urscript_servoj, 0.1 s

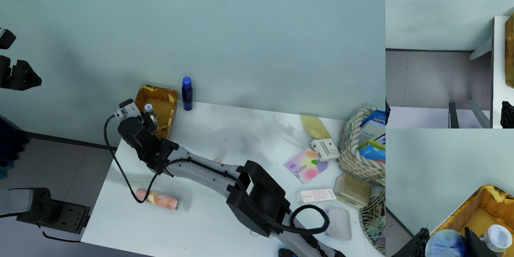R joints 69 146 119 7 28 4, 329 217 140, 75 59 -30, 64 -76 11, 32. L joints 13 76 99 -84 6 9, 275 446 322, 49 1 -87, 2 -100 1, 94. Camera -5 -52 710, 49 9 -87, 18 -98 0
servoj([1.1986, 2.5479, 2.0792, 0.1227, 0.4935, 0.0637]) # right
rq_move(168) # right
servoj([0.2234, 1.3334, 1.7336, -1.4597, 0.1070, 0.1629]) # left
rq_move(0) # left

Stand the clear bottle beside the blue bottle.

servoj([1.2150, 2.4711, 2.0649, 0.0694, 0.5033, 0.0604]) # right
rq_move(255) # right
